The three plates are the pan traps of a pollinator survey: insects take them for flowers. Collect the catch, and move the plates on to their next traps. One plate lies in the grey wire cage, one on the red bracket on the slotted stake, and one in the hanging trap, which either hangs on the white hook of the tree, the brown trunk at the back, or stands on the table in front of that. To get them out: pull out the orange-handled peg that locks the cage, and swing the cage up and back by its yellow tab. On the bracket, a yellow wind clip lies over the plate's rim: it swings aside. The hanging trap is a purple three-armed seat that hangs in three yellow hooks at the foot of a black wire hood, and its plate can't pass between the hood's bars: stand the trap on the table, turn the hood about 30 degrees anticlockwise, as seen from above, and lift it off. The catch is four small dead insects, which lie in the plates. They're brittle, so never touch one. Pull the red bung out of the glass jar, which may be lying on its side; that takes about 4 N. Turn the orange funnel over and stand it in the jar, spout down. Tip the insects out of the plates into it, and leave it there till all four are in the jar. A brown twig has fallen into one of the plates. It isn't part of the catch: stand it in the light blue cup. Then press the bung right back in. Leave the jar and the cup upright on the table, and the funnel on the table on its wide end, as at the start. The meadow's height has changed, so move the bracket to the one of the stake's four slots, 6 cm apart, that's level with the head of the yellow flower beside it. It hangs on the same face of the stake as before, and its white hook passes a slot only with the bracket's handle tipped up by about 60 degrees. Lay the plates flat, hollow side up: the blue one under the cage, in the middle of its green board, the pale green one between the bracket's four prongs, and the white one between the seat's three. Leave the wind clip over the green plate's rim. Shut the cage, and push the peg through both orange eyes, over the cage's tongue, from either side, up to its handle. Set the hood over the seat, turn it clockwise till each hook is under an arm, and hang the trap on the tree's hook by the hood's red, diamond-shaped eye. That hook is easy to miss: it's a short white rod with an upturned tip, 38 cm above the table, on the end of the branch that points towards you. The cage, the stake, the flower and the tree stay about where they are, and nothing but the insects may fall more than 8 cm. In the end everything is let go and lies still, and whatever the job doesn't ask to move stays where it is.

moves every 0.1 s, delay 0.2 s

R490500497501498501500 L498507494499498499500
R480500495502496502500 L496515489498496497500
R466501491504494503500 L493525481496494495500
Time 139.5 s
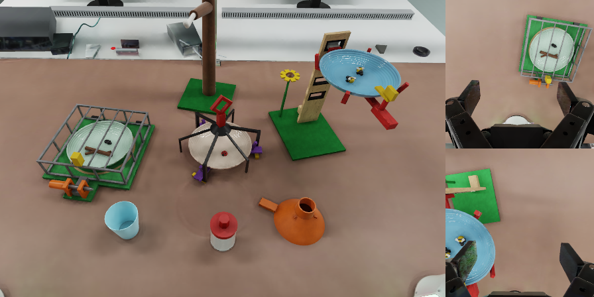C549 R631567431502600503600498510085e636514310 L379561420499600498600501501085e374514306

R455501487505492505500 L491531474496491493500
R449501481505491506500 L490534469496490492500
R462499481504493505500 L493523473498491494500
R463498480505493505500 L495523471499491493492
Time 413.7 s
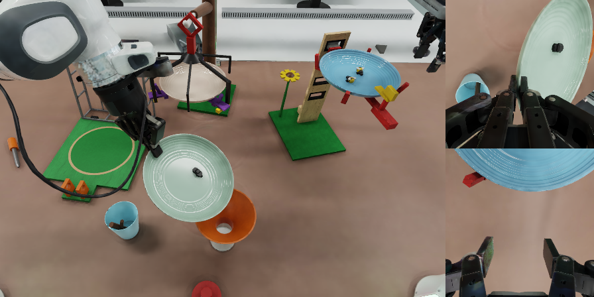C549 R634597408500600501488499599054e635511288 L474616349530594484582466454004e372511283

L494482498507500514497
L496482499508500514497
L498483500508500514497
L500484500508500516497
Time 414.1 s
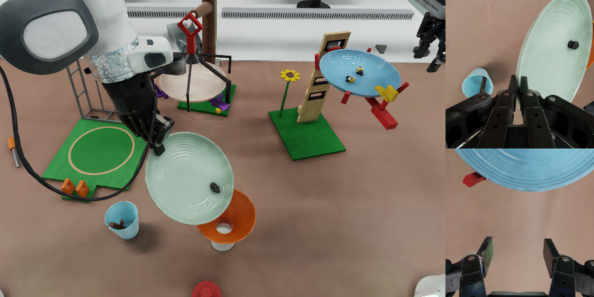C549 R634597408500600501488499599054e635511288 L476612346519598490585479452004e374511281

L502485501508500517497
L506486502509499519497
L510486502510499519497
L513486502510499520497
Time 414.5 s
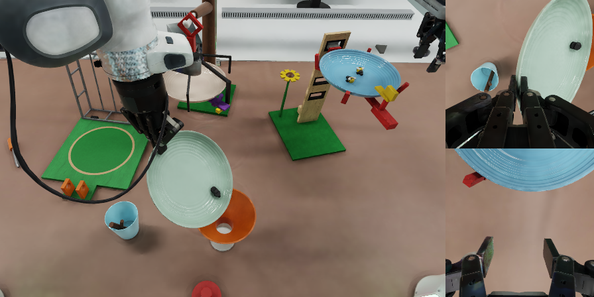C549 R634597408500600501488499599054e635511288 L478607343508600497587492451004e375511281

L515485501510500520497
L517485501510500520497
L519485501511499520497
L520486500511499520497
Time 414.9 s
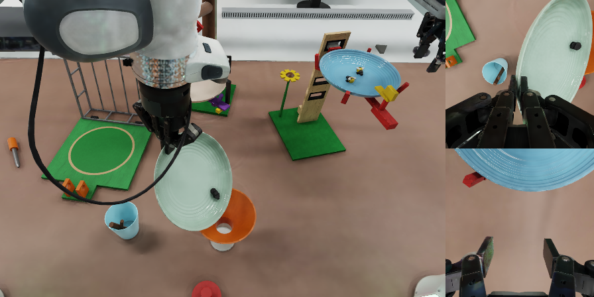C549 R634597408500600501488499599054e635511288 L483602340488599507586514451004e384511285

L521487500510499520497
L516490503508499515497
L514491505507499513497
L510491507507499512497
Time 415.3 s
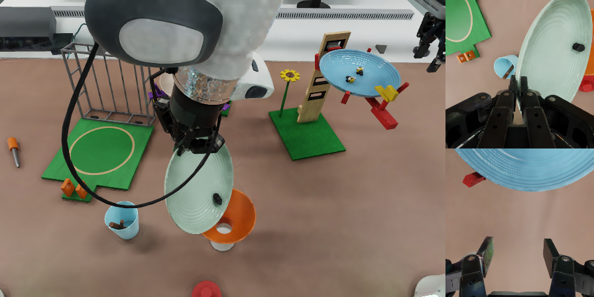C549 R634597408500600501488499599054e635511288 L489599336471594516582533453004e396514291

L507490508507499512497
L507489507507499511497
L505491507506499508497
L504492507505499507497
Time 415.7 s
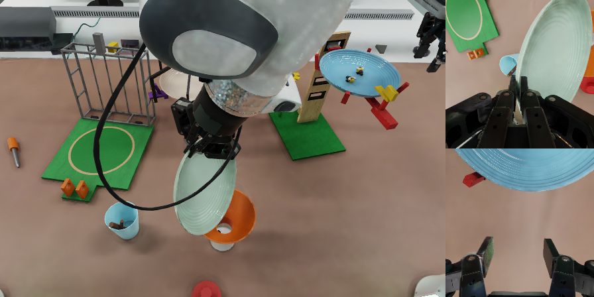C549 R634597408500600501488499599054e635511288 L493597335461590520578543455004e405518295

L503492508506499508497
L503491508506500508497
L504491506506500508497
L503493507505500506497
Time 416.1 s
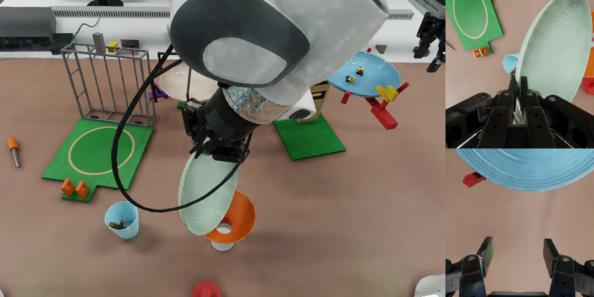C549 R634597408500600501488499599054e635511288 L496596334457587522576548456004e410521296

L500494508504499505497
L497494510504499504497
L495494511504499504497
L494493511504500503497
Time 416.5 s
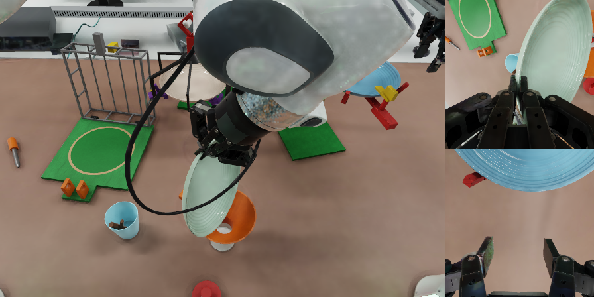C549 R634597408500600501488499599054e635511288 L498596332454586523574552457004e414523297

L494493511504500503497
L494493510504500503497
L494493510504500503497
L494493510503500503497
L494494510503500503497
L494494510503500503497
L494494510503500503497
L494494510503500503497
L494494510503500503497
L495495509503500503497
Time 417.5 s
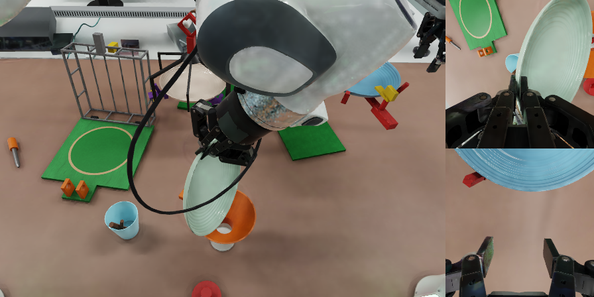C549 R634597408500600501488499599054e635511288 L498596333453585524574552457004e415523297

L497497506
L499499503
hold
hold
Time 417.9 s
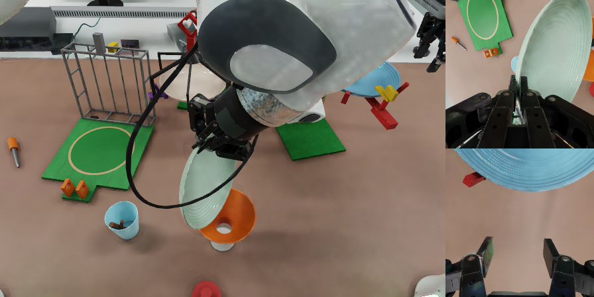C549 R634597408500600501488499599054e635511288 L497594335451584525573555459004e415523298

hold
hold
hold
hold
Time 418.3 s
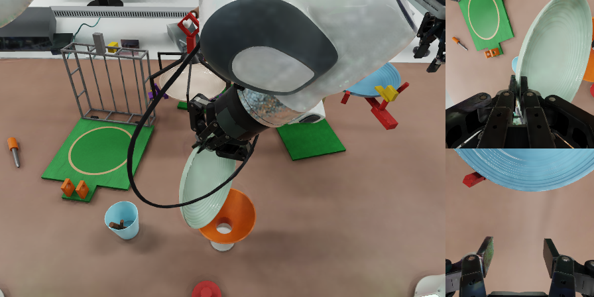C549 R634597408500600501488499599054e635511288 L497594335451583526572555459004e415523298

hold
L495499503498500497497
L491499506496500493497
L481496511492500486497
L471494513488500480497
L468478513487499476497
L468462511488497474497
L483445506490494475497
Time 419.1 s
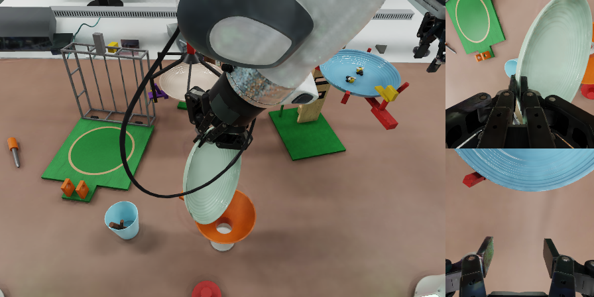C549 R634597408500600501488499599054e635511288 L496594339461590520578544456004e409520297

L499435502491493475497
L516439501491491475497
L529446503490491474497
L536459508489490473497
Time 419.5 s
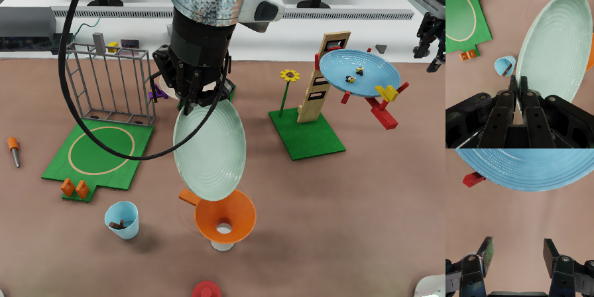C549 R634597408500600501488499599054e635511288 L492577343481598510589521459004e395514292

L539468513489489472497
L539480516490487472497
L537487518491487472497
L535500520492486472497
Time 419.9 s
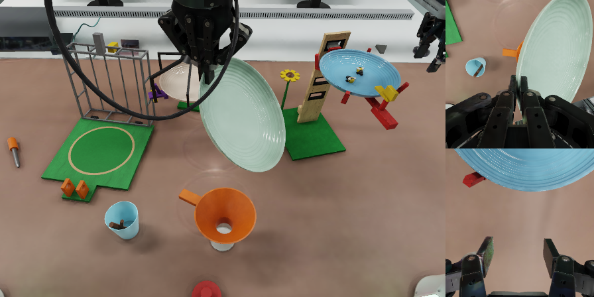C549 R634597408500600501488499599054e635511288 L502564345506600502594495466004e392513292

L532512521492485472497
L523527520493486476497
L513535519494488479497
L506539517496490481497
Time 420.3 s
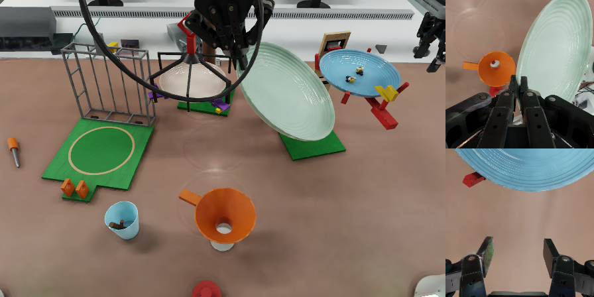C549 R634597408500600501488499599054e635511288 L516564352531595497592469478004e391513293

L499527513497492485497
L495527512498493487497
L494528512499493488497
L495533514499493488497
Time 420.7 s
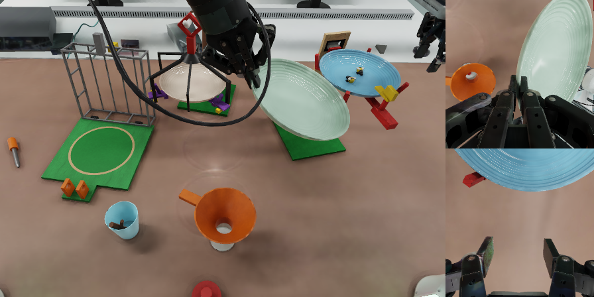C549 R634597408500600501488499599054e635511288 L522577356545589496588454486004e391513294

L493529513499493490497
L493533514499494491497
L494535515500494491497
L496541517500494491497
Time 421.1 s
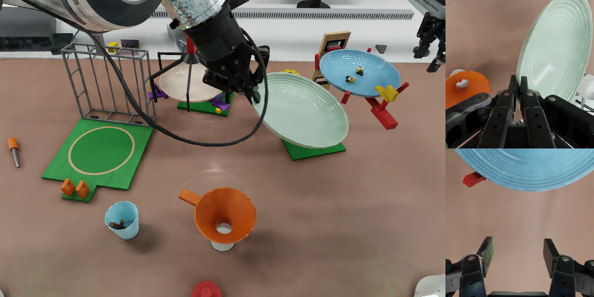C549 R634597408500600501488499599054e635511288 L524587358552585496584447490004e391513294

L496535516500494493497
L497537514500494493497
L498537513500494493497
L498541513500494493497
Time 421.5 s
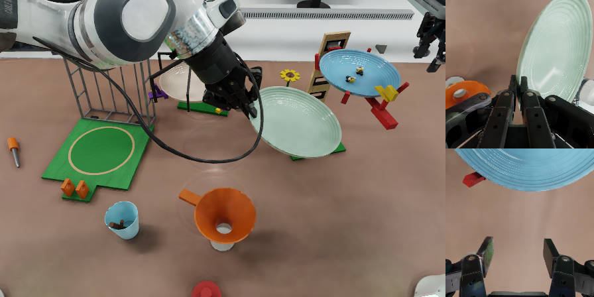C549 R634597408500600501488499599054e635511288 L524598360557582496582443492004e393514296

L496535513501494494497
L495537514501494495497
L495539514501494495497
L494543515501493494497
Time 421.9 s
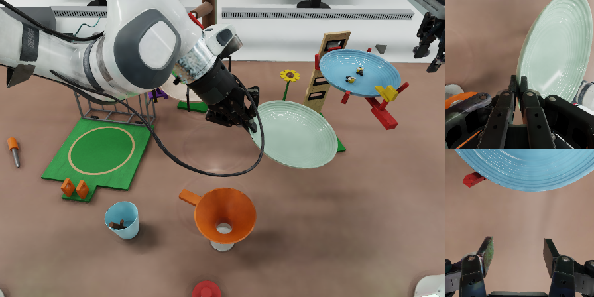C549 R634597408500600501488499599054e635511288 L525609361560580496580440493004e397516299

L492536515502493495497
L491539516502493496497
L490540517502493497497
L490544518501493497497
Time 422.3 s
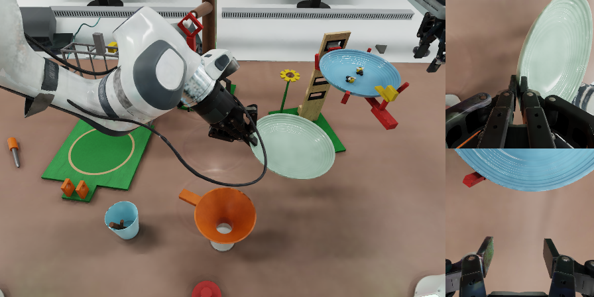C549 R634597408500600501488499599054e635511288 L527622361564577496576436495004e402519304

L490536518501494498497
L491538520501494497497
L493539522502493497497
L494544522502493496497
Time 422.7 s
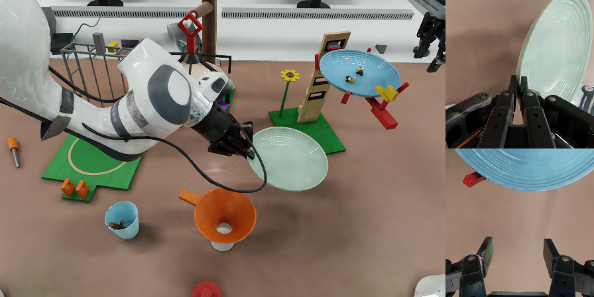C549 R634597408500600501488499599054e635511288 L527634362566575496575434496004e407523310

L493538520502493498497
L493540519502493499497
L492542519502493499497
L492544518502493499497
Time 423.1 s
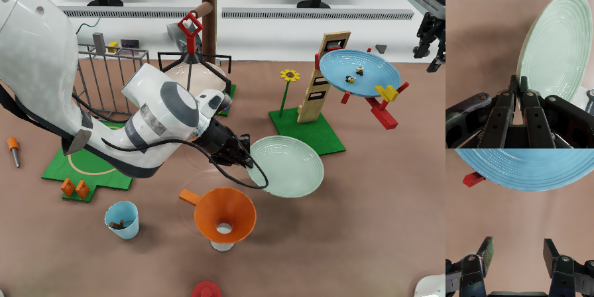C549 R634597408500600501488499599054e635511288 L528646363569572497572431497004e411528317

L490546517501494501497
L489545516501494502497
L488538515501494502497
L487532514502494502497
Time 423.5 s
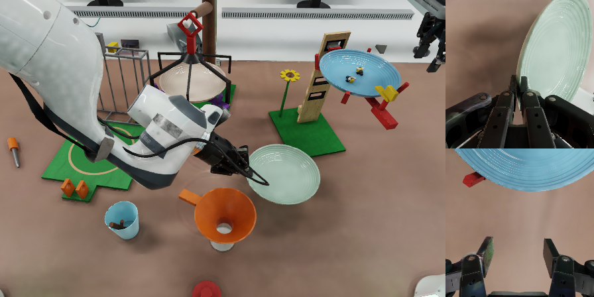C549 R634597408500600501488499599054e635511288 L529658365571570498570429498004e415535324

L486527514502494503497
L485519513502495503497
L484517513502495504497
L484516512502495504497
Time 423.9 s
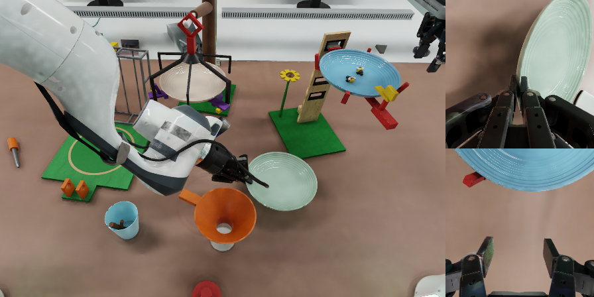C549 R634597408500600501488499599054e635511288 L530666365572569498569428499004e418541328

L484516511502495504497
L484514510502495504497
L484514509502495504497
L485515509502495504497
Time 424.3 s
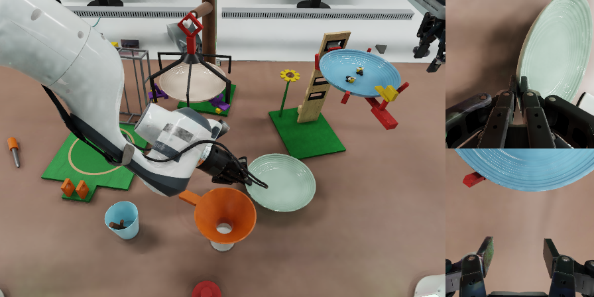C549 R634597408500600501488499599054e635511288 L530669366572569498569428499004e419543329

L485515508502496504497
L485515508502496504497
L484513509502496504497
L484510509502496503497
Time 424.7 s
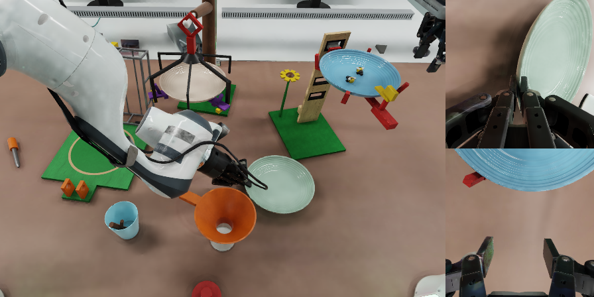C549 R634597408500600501488499599054e635511288 L530672366572569499569428499004e420544330

L484508509502496503497
L485506508502496503497
L485505508501496503497
L485505507501496503497
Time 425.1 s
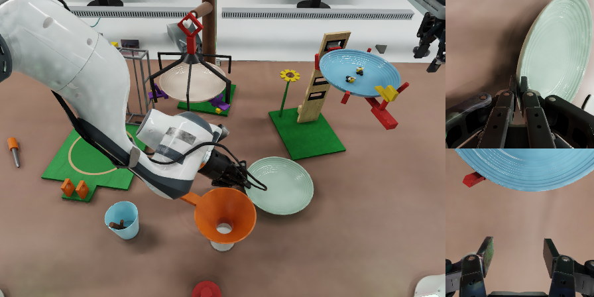C549 R634597408500600501488499599054e635511288 L529673366572569499569428498004e420545330

L485505507501496503497
L485506507501496503497
L485506507501496503497
L485506507501496503497
L485506507501496503497
L485505507501496503497
L486504506501496503497
L489503503501497503497
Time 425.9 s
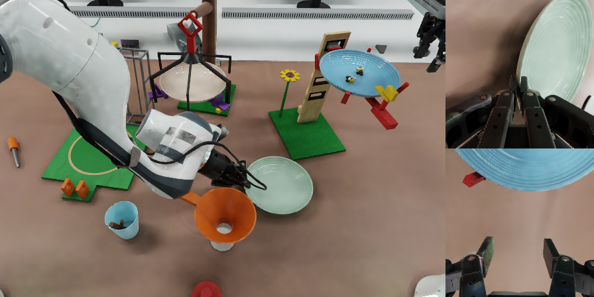C549 R634597408500600501488499599054e635511288 L529674367572570500570428499004e421545330

L491501501501498503497
L491501501501498503497
L491501501501498503497
L491501502501498503497
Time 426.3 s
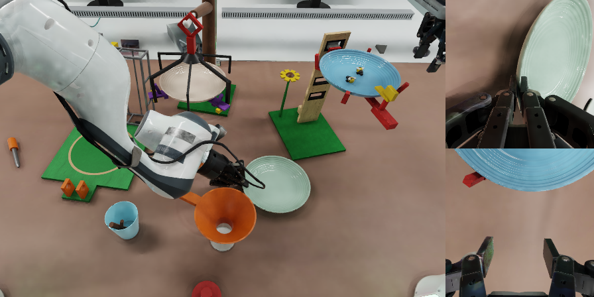C549 R634597408500600501488499599054e635511288 L528674368572570501570428500004e421545330

L491500502501498503497
L491500502501498503497
L491500502501498503497
L491500502501498502497
L491500502501498502497
L492500501
L493499501
L493499501
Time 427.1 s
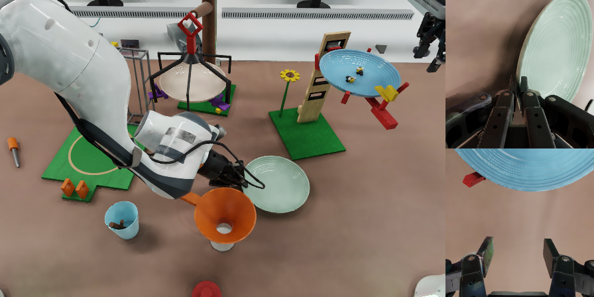C549 R634597408500600501488499599054e635511288 L527675368571570502570429500004e421546330

L493499501
L493499500
L493499500
L494498500
L494498499
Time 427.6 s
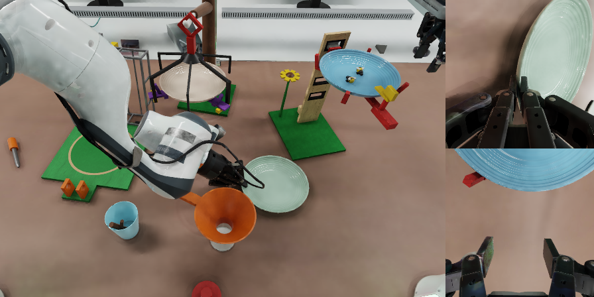C549 R634597408500600501488499599054e635511288 L527675368571570502570429500004e421546330

L495498499
L495498499
L494498499
L494498500
L494498500
L494498500
L495498499
L495498499
L495498499
L495498499
L495498499
L495498499
L496498499
L496498498
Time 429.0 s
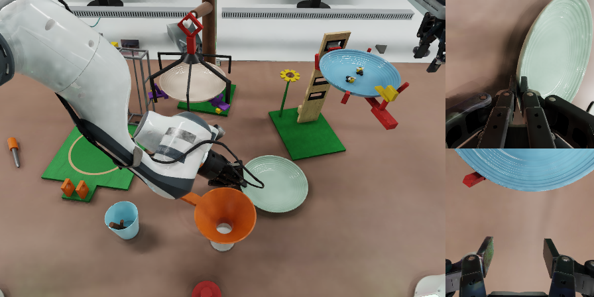C549 R634597408500600501488499599054e635511288 L527675368571571503571429500004e421545330

L498498498
L499498498
L499498498
L499498498499500500514
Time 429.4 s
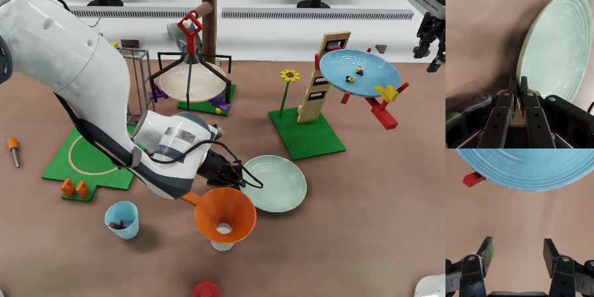C549 R634597408500600501488499599054e635511288 L526675368570571503571430500004e421545330

L500498498499500500513
L500498498499500500513
L500499498
L499500498
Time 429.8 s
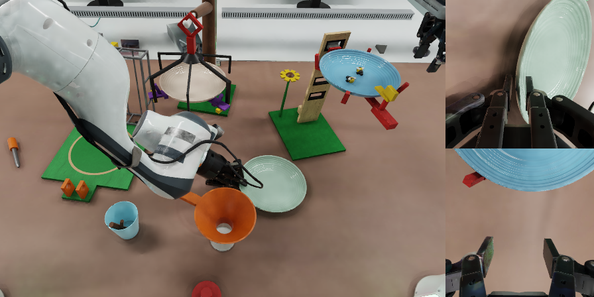C549 R634597408500600501488499599054e635511288 L526675368570571503571430500016e421545329

L499500498
L499500498
L499500498
L499500498
L499500498
L499500498
L499500498
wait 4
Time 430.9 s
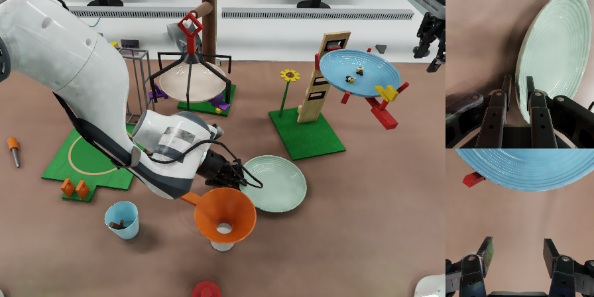C549 R634597408500600501488499599054e635511288 L525675368570571503571430500017e421544329

R497498497500504500500 L496495499
R494496495500507500500 L491490499
R488491490500514500500 L486485499
R483487484500520500500 L482481499
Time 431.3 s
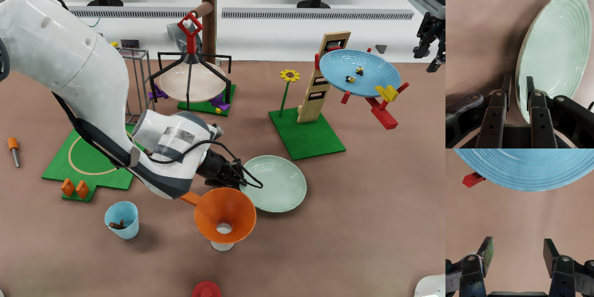C549 R634596408500600501489499599054e635511288 L525674368570572503572430501017e420544329

R479483479500524500500 L480478499
R478482476500526501500 L480477497
R477482475500527502500 L482478496
R478484475500527502500 L483479495
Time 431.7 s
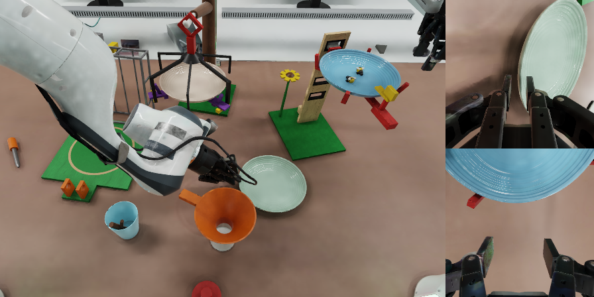C549 R629593406502600501509499600054e634511286 L520670369569572504572431501017e417539327

R478486474500527502500 L489485495
R479487474500527502500 L495490495
R479487474500528502500 L500495495
R480487475500528502500 L503498496
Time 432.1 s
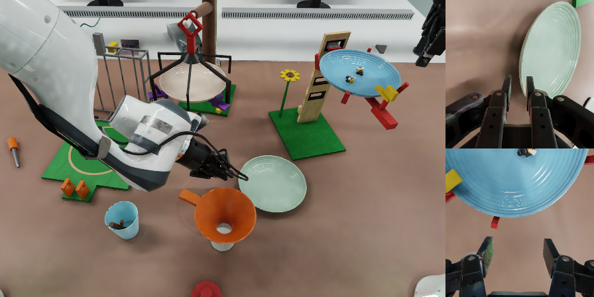C549 R622588400502600501535499594054e632512280 L515665369569573504573431501017e413534324

R481486475500528502500 L504498497
R481486475500528502500 L505498498
R481486475500528502500 L505498498
R481486476500528502500 L505498498
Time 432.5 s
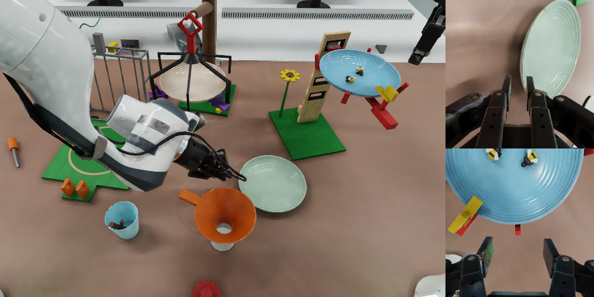C549 R616583394502600500560498580054e630512274 L514664368569573504573431501017e412533324

R480486476500528502500 L505498498
R480485477500528502500 L505498499
R480484478500528502500 L505498499
R480483478500528502500 L504498499
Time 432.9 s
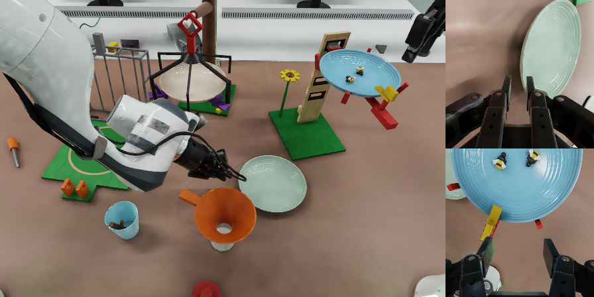C549 R609579388502600500580498560054e628514269 L514664368569573504573431501017e412533324

R482492480500526502500 L503498500
R483502482500524502500 L503499500
R489520488500517502500 L503499500
R495535491500511502500e496505489 L503499500
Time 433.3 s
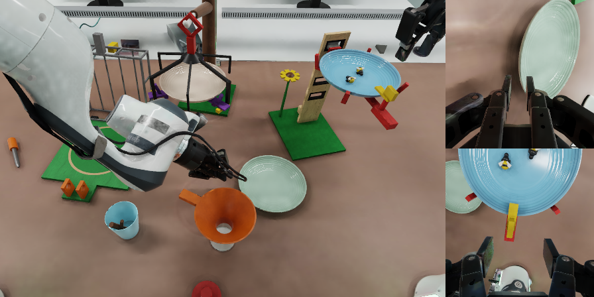C549 R603576382502600500593498536054e625516264 L514664368569572503572431501017e412533324

R500532495500506502500e498503491 L503499500
R501533498501504502500 L503499500
R498529498502502503500 L503499500
R496523498502502503500
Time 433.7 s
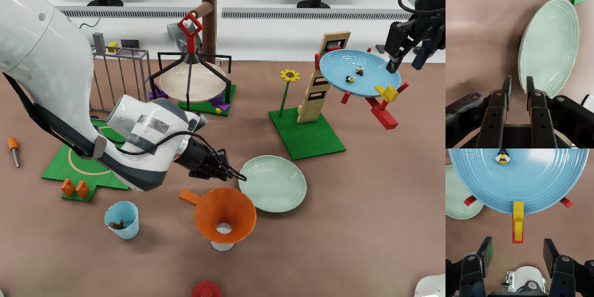C549 R602583379502600498597498526054e624516263 L515664368569572503572430501017e412533324

R496521498502501503500
R496518497502501502500
R495517498502501502500
R495513498502501502500
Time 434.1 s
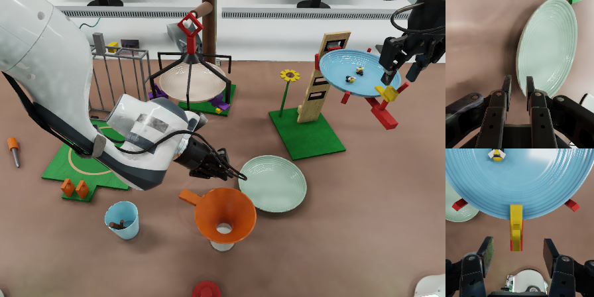C549 R602590380502600498597498525054e624516263 L515663368570571503571430501017e411533324

R495512498502501503500
R495511498502501503500
R495511498502501503500
R495511498502501502500
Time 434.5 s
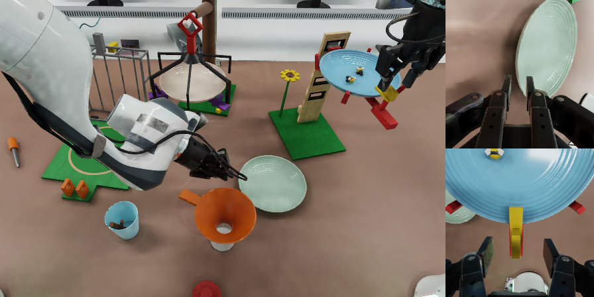C549 R602594379502600498597498525054e623516263 L515663368570571503571430501017e411533324

R495510498502501502500
R495507498502501502500
R495504498502501503500
R495502498502501503500
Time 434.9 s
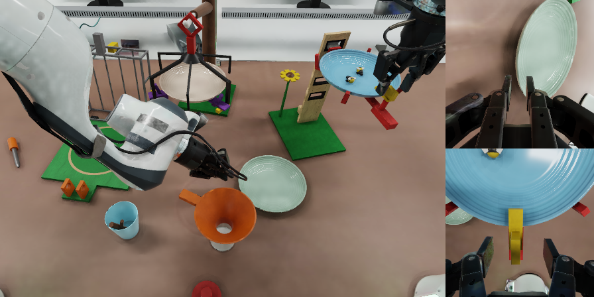C549 R603596379502600499597498525054e623516263 L515663368570571503571430501017e411533324

R495502498502501503500
R495501498502501503500
R495501498502501503500
R495501498502501503500
R495501499502501502500
R496501499
R497501498
R497501498
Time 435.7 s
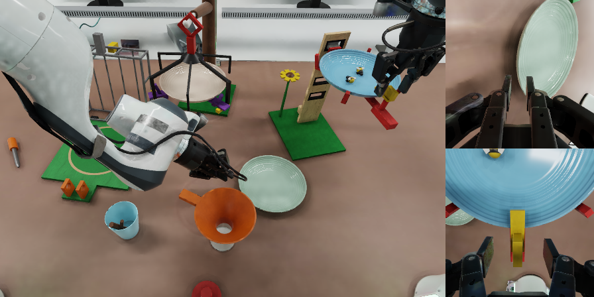C549 R602597379502600499597499525054e623517263 L515664367570571502571430501017e412533324

R497501498
R497501498
R497500498
R497500498
R498500498
R499500498
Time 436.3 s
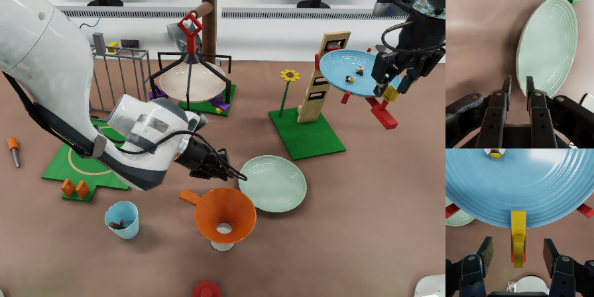C549 R602597379501600499597499525054e623517262 L515664368570571502571430501017e412533324

hold
hold
hold
R499500500500500501460
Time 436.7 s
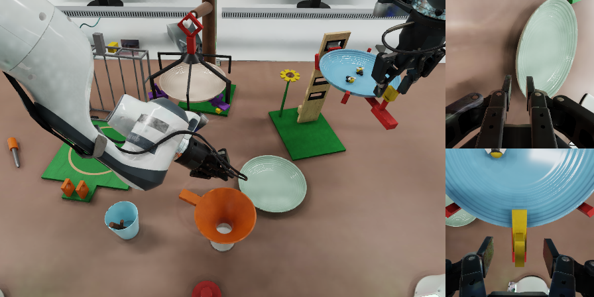C549 R602597379501600500597499524054e623517262 L515664368570571502571430501017e412533325

R499500500500500501460
R499500500500500501460
R500500500500500501462
R500500500500500500477
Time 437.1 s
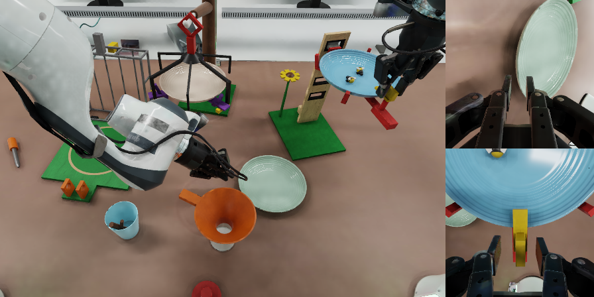C549 R601597379501600500597499524031e623517261 L515664368570571502571430501017e412534325

R500500500500500500487
R500500500500500500490
R500500500500500500490
R500500500500500500490
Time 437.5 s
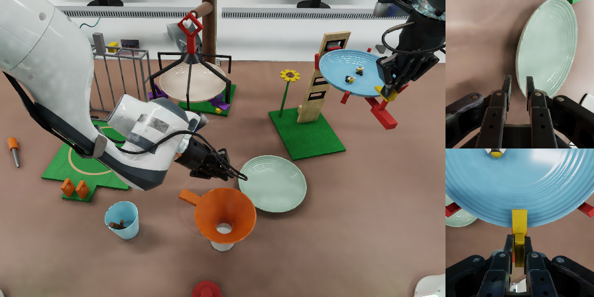C549 R601597379500600500597500524010e623517261 L515664368570571502571430501017e412534325

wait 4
R500500500500503500490
R500500500500506500490
R500500500500514500490
R500500500500520500490
R500500500500530500490
R501500500500537500490
